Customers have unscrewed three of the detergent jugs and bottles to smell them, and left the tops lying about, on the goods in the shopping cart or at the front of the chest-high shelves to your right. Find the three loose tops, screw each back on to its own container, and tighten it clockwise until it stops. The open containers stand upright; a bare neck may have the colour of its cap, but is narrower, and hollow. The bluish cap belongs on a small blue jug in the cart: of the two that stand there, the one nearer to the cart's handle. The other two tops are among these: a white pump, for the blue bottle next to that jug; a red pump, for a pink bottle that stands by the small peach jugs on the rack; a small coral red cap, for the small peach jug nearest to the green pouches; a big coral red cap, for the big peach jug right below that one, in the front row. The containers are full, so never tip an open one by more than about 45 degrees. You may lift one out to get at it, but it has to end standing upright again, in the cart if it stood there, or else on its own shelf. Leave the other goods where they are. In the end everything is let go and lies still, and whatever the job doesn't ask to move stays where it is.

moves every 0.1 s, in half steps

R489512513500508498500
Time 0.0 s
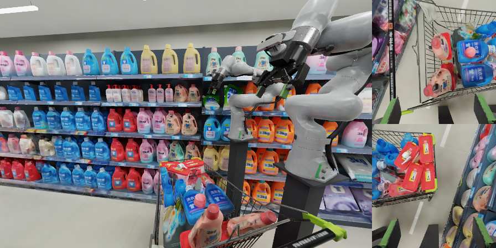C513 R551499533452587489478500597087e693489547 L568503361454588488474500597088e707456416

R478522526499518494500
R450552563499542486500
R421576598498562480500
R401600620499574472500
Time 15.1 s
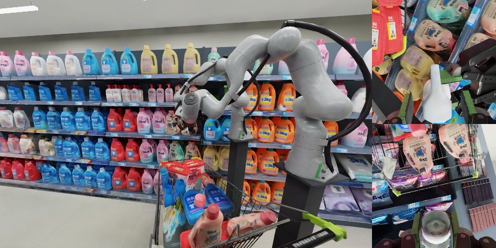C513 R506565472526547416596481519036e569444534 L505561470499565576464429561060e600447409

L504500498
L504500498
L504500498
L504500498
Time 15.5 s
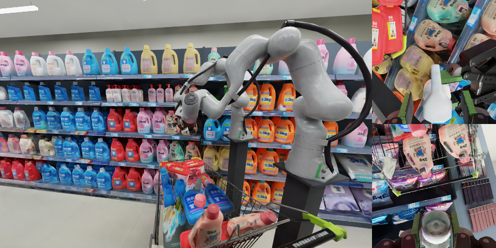C513 R506565472526547416596481519036e569444534 L505561470499566576462430560060e600447409

L504500498
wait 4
L500498498500500502460
L500498498500500502460
L502496500500500502460
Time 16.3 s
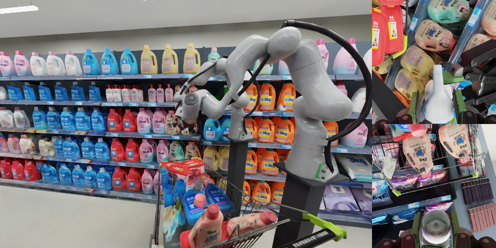C513 R506565472526547416596481519036e569444534 L505561470499566575462430560037e600447409

L502496500500500500460
L502498500500502500470
L502498500500502500470
L502498500500502500470
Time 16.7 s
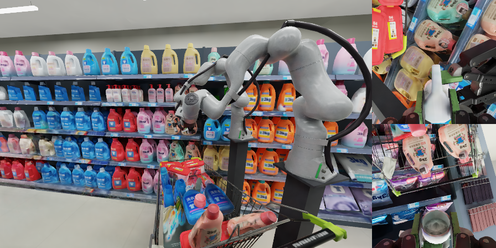C513 R506565472526547416596481519036e569444534 L505561470499566576462430560031e600447409

hold
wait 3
R500500500502500500525
R500500500502500500525
R500500500502500500525
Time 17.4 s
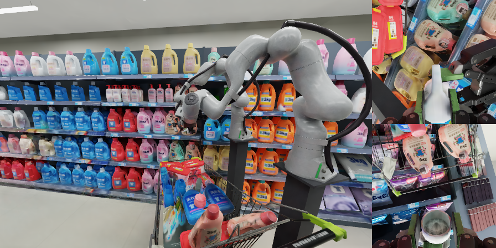C513 R506565472526547416596481519043e569444534 L505561470499566576462430560031e600447409

R500500500502500500518
R502500500502500498505
hold
hold
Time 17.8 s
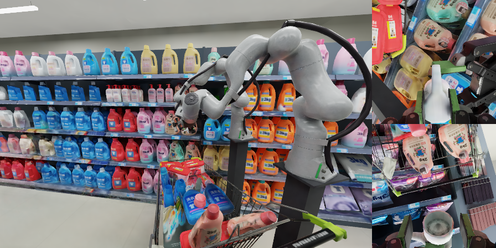C513 R506565472526547416596481519061e569444534 L505560470499565576462430560031e601447409

hold
hold
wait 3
R499496512 L499492488
R496490522 L500484480
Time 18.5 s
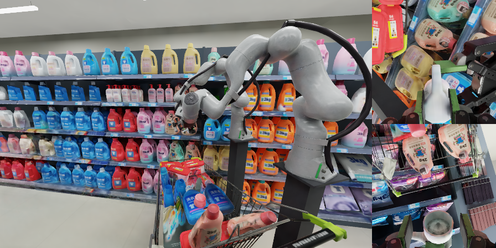C513 R506565472526548416596480519061e569444534 L505560470500566575463430561031e601447409

R495474551501494506500 L498478458496494496490
R495456575501488512500 L498478440491490489490
R517444599503468532500 L496526432477474470490
R539438613507450552500 L494572434465458453490
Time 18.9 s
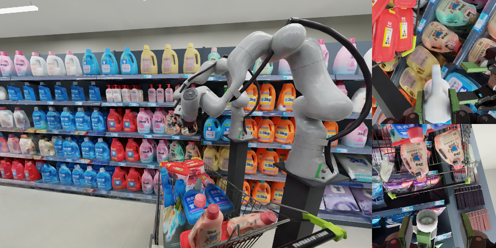C513 R506561483530552420595487528061e572442536 L504560460500571571454437563031e602446408

R562438619508434566500 L488612443458446444490
R576438619509426571500 L479638452452440444490
R588440622509418571506 L466650459449436451490
R597444627511414569506 L454650464450434457490
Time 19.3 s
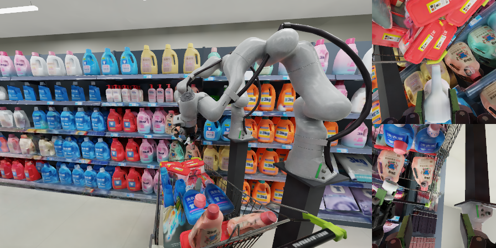C513 R512554500537567435581511558061e582437537 L505573451505583555426466558031e598449410

R601446635510410563507 L447642467450430465490
R602448641512408557500 L443636467451430471490
R602446647513406549500 L441630470454428476490
R603446649514404545500 L439624474456428482490
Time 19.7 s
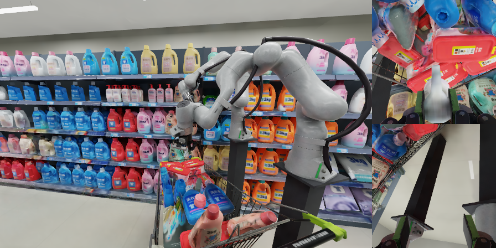C513 R524546523540583461540523589068e600431535 L501592445506593535406493533031e591459419

R603442649516402537505 L438620480459428490490
R603440649517400531505 L438618486461430496490
R602436647518402520506 L441616494466430501490
R602434645519404514500 L442614500468430505490
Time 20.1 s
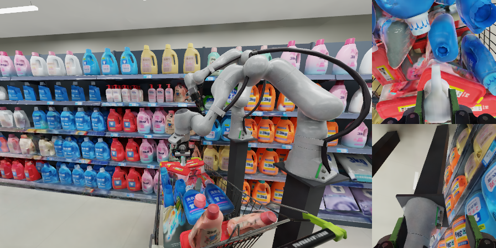C513 R538536551538592495482512598074e622430532 L494609441501599517400503493031e586472429

R604430643520406504500 L446610507475432508490
R604428641522406498500 L449606513479434512490
R603424631523412490500 L454594519483442514490
R602422623525416486500 L460584520489448513490
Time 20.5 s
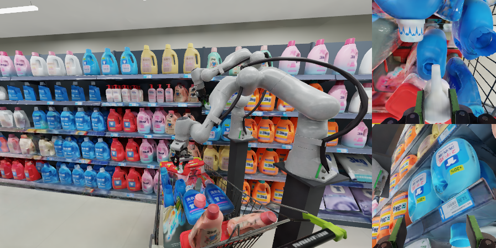C513 R550525572536591522445502583075e638433530 L490621442496600506406498465031e584482437

R592430602523428484505 L466564519493462513490
R582440585518438482505 L469548517495472511490
R564458558513454485505 L475532512497480508490
R550474539509466487500 L481522510499486508490
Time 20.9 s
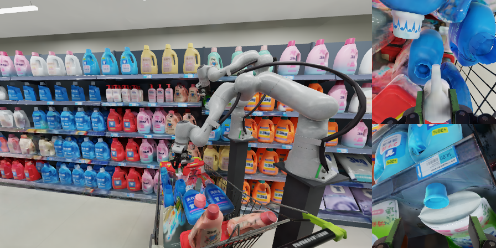C513 R560514587533584543422498562080e653439528 L487627443492600502412494452031e584490441

R532490519505478491500 L485516507501490508490
R523498508501484494500 L489516507501492506490
R516502504499488494500 L491516507501494506490
R512502503499490494500 L491518507500494504490
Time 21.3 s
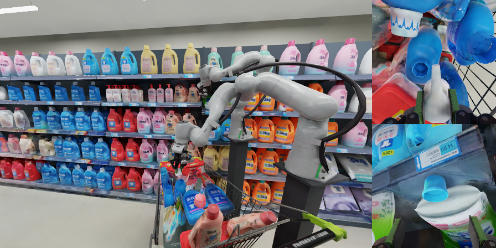C513 R563513589532582547418498557080e656441527 L486627444491600502413493450031e584490441

R512502503500492496500 L493516507500496504490
R512502501500492496500 L495514507
R510502501500494496500 L494508505
R508500501 L496502500
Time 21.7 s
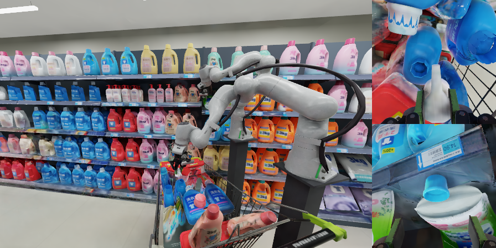C513 R564513590532582548417500555080e657441527 L486630445489599502414491449031e584493442

R506498499
R502498500 L500496498
hold
L504498500
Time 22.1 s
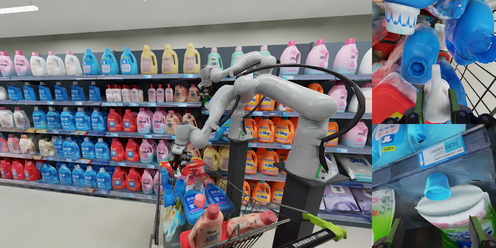C513 R565513590532582548416500555080e658442526 L485630444489599501414491449031e584493442

L504498502
L504498502
L504498502
L504498502
L504498502
L504498502
R501514508500498502500 L514504501
R506526518500494502500 L522510502
R517554535498490500500 L539520504502498498490
R529576549498484500500 L551528503
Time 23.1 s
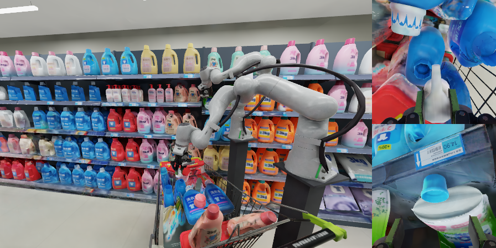C513 R565515592531581550415500553080e658442526 L487631445490599502415492449031e584493442

R538592557496482502500 L544532502
R542598558496480504500 L536532499
R534580543496486504500 L520524498
R527560528496490504500 L508520495
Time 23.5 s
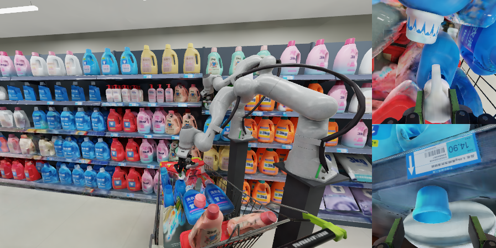C513 R571530602527581552411501545080e660444525 L493636446491600502416494447031e584494443

R515536515496494504500 L501514494
R509522511 L499510494
R505512508 L497508494
R503506506e515510515 L497508494
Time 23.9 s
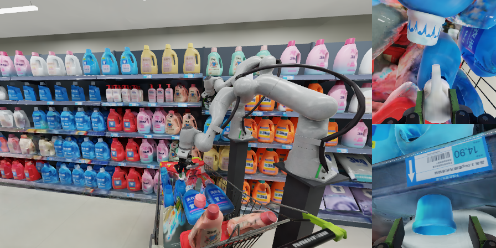C513 R573534604526581552410501544080e661444525 L493637446491600502416493447031e584494443

R502504504e515510515 L497508494
L498508496
R498502496 L500508496
R495500494 L500506496
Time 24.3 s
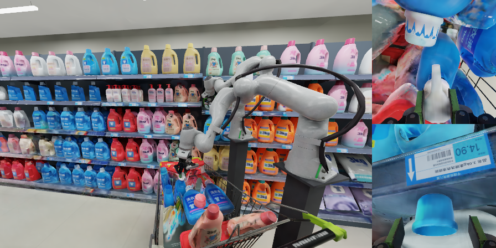C513 R573534605526582552410501544080e661444526 L493637446490599502415492448031e584494443

R496500496
hold
hold
R504500500
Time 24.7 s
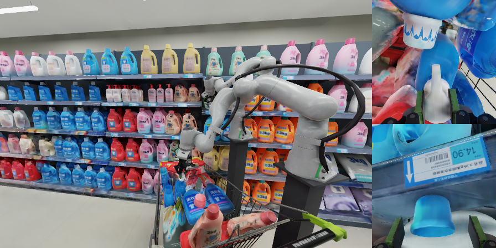C513 R572534604524582551410500543080e663445527 L493638445490599502415492448031e584495443

R504500500 L500496502
R504498500 L500496504
L500496504
L500496502
L498496502
L498496502
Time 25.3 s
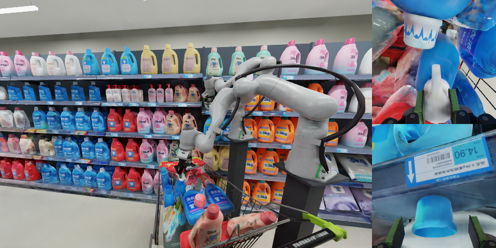C513 R573534604524582551410500543080e663445527 L493638445490599502415492448031e584495443

L498496502
L498496502
hold
hold
hold
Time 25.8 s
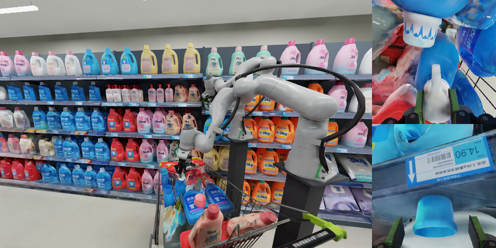C513 R573534604525582551410500543080e663446527 L492638445489599502415492448031e584495443

hold
hold
hold
R498498500502502500460
R500500500502502500460
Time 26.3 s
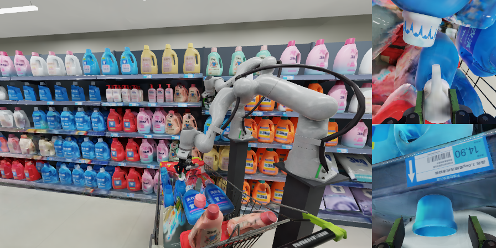C513 R573534604525582552410500543070e663446527 L492637445489599502415492448031e584495443

R500500500500502500460
R500502502500500500460
R500502502500500500460
R500502502500500500460
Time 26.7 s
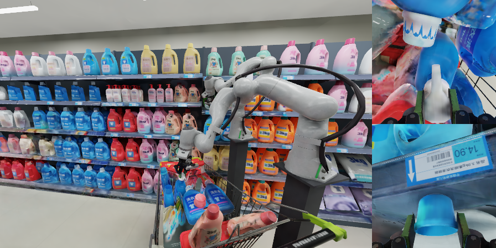C513 R573534604525582552410500543053e663445527 L492637445489599502415492448031e584495443

R500502502500500500460
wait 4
R500492498 L500506500
R497482494 L498512502
R488466477 L496522502
R478450460 L496530500
R461454433 L494536501
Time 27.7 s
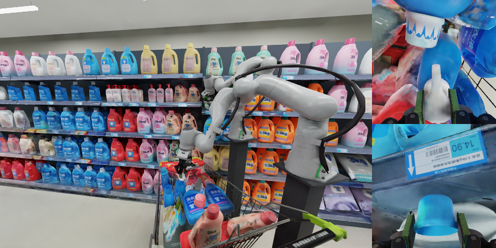C513 R571530602525581553410500543053e663446527 L493638446490599503415493448031e584495443

R448466417 L490540499
R448480417 L490538499
R451494412490502497490 L492538503
R455504408483504494490e451466537 L494536505
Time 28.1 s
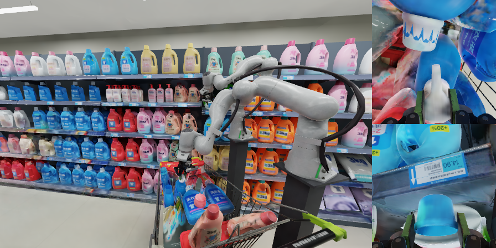C513 R565526591523581553409498542053e663445529 L493641445491600503415493448031e583497442

R463508425483504492490e449466535 L494530503
R470522422475506486490 L492530503498504502490
R480536418466508479490 L492530503498510502490
R486534433470508481490 L492528503498510502490
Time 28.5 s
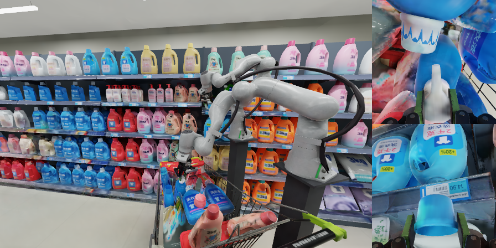C513 R562529580527585544410506543053e659442534 L492643445491600503414493449031e582499442

R487536431466508479490 L494524503496524504490
R488542421460508478490 L494522505494538505490
R490532433464506481490 L494522505494534505490
R487532427460506480490 L494522505494538505490
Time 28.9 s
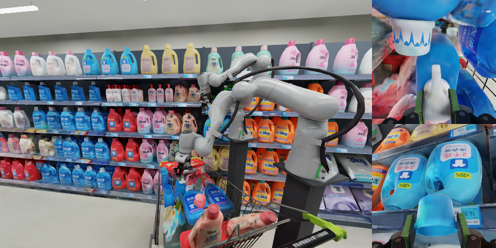C513 R562534571535589531413518545053e652438536 L492643445491600503408493462031e582499441

R488532417456506478490 L494520503494542505490
R489524429462504480490 L494520503494536505490
R485524425460504480490 L496520504494538505490
R484524415456504480490 L496520504494542505490
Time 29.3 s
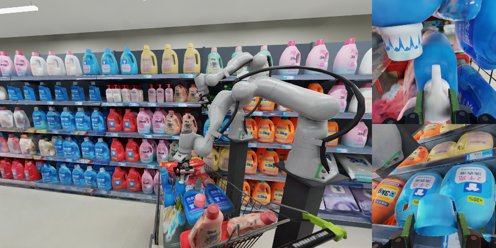C513 R561538561542590515416532543053e645435539 L492643445491600503403492479031e581499440

R483520425462504484490 L496520504494536505490
R480518422460504482490 L496518504494538505490
R479516412456506482490 L498514504494544505490
R481512423460506484490 L498514504494538505490
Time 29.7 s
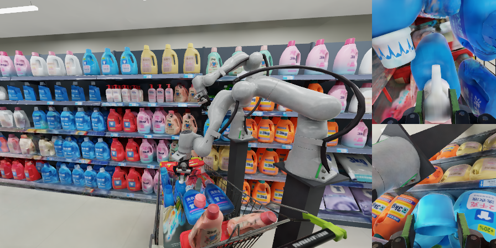C513 R560541550547588498419544539053e637433540 L492643445491600503400491497031e580498438

R474512420458506484490 L498510504494540505490
R472512412456508484490 L500508504494542505490
R473508424462506486490 L500506504494536505490
R468508421460506486490 L500506504494538505514
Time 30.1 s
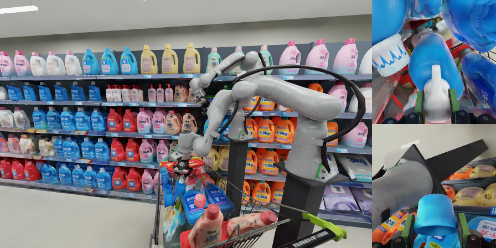C513 R559542540551584483423554534053e630431541 L492643445491600503401491514031e579498437

R466506413456508486490 L500506504494542505505
R467504425461508488490 L500506504494536505505
R463502423459508488490 L500506502496538504500
R458502416457510488490 L500504500494542505500
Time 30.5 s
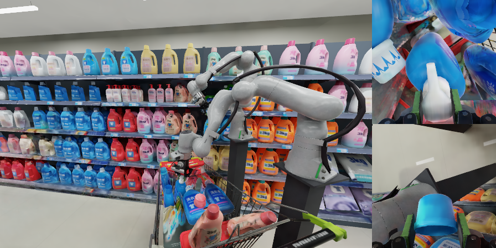C513 R556543529554578467427562527053e622430541 L492644446491600503405491531036e579498436

R459500428463510491490 L500504498494536505500
R455500426461510492490 L500502498494538505500
R448498419457512492490 L500500498494542505500
R453498430461510494490 L500500498496536504500
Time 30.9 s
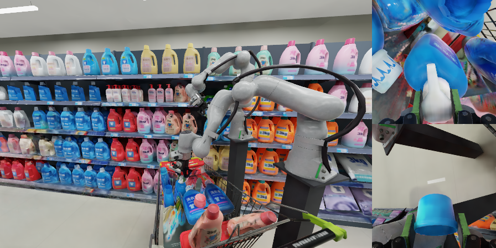C513 R552543518554568451430569519053e614430540 L492644446491600503413491548036e578498434

R445500429461512494490 L500500498496538504500
R438500424459514494490 L500500498494542505500
R444500435463512495490 L500500498494536505500
R438500436461514496490 L502500500494538505500
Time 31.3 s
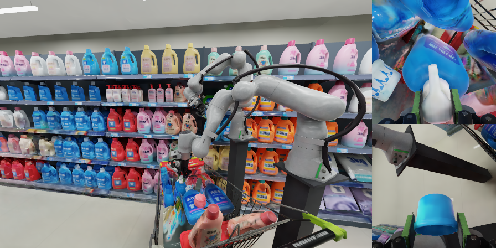C513 R546541506552556436433573510053e604431538 L492644446492600503424492565036e577497432

R431498430459518496490 L502500500494542505500
R436500442464516497490 L502500500496536504500
R430502442464516497490 L502500498497538506500
R422500439462520500490 L500500498495542507500
